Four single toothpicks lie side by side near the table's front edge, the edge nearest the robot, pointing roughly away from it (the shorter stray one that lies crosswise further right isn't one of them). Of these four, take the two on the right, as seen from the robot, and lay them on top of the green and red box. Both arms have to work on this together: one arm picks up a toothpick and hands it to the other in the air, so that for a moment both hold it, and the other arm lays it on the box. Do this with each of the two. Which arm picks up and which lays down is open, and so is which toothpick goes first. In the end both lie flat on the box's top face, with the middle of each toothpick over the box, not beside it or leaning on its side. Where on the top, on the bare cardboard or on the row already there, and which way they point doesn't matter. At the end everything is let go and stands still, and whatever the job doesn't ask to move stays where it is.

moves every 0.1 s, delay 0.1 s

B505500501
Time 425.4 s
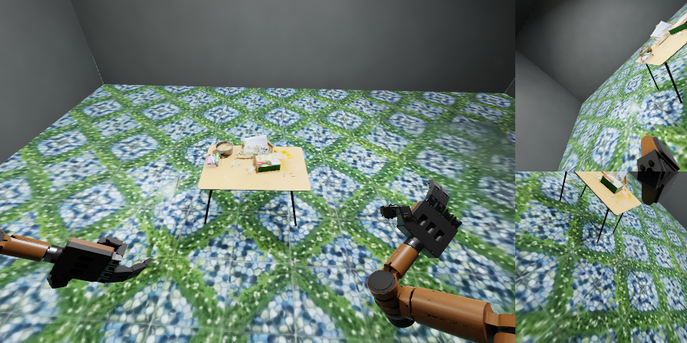C541 R633664389485570570401495484150e635635281 L379692364471539587596509527151e365638271 E500541

B510500500
B515500500
B519500500
B521500500
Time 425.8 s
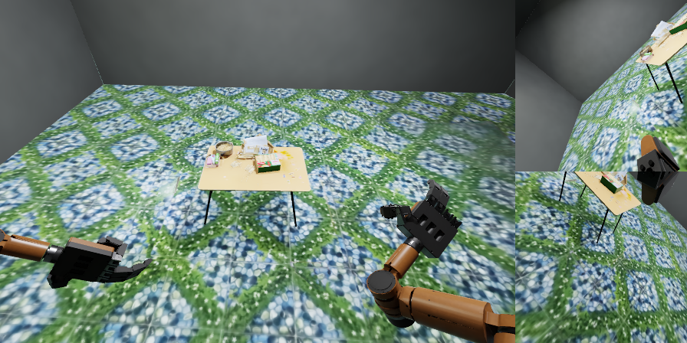C541 R629661391486570570401496485150e629632283 L374689369473539588596509526151e359635276 E500541

B522500500
B522500500
B522500500
B522499499
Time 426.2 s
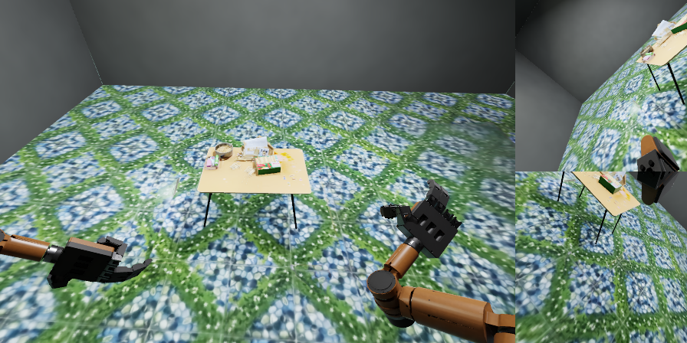C541 R628662390486570570401496485150e628632282 L373690368472539588596509526151e358636275 E500541

B522499499
B522499500
B522499500
B522499500
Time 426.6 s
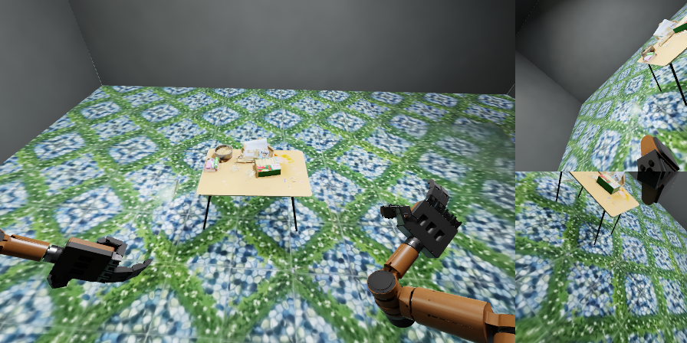C541 R628664394485570570401496484150e628634287 L373691370472539588596509527151e359638277 E500541

B522499500
B522499499
B522499499
B522499499
